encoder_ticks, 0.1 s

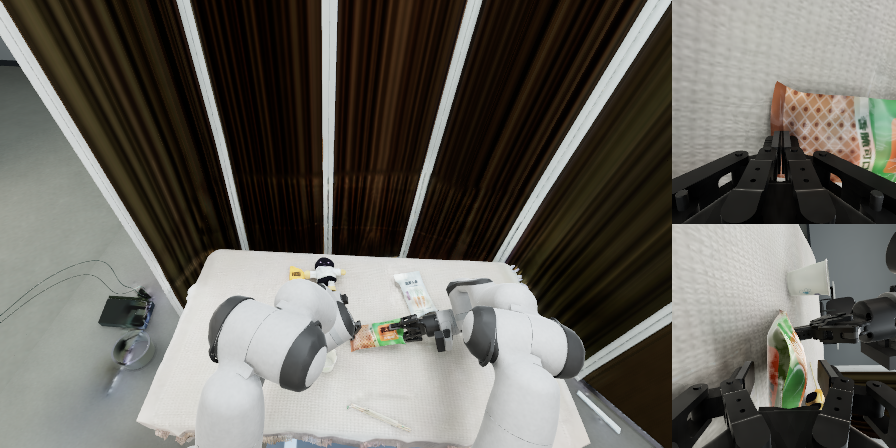R joints -13 42 0 -114 65 98 75, 500 -147 54, -11 95 -30, 10 31 94, 56. L joints -14 25 -11 -133 -54 163 -27, 482 12 32, 6 -37 -93, 15 -91 37, 1. Camera -45 60 1150, 70 3 -72, 6 -100 3
1896,2527,2045,755,2788,3165,2903,56,1885,2330,1923,534,1432,3905,1739,1

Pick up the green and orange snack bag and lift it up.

1905,2522,2052,746,2804,3181,2917,56,1883,2330,1923,533,1434,3904,1737,0
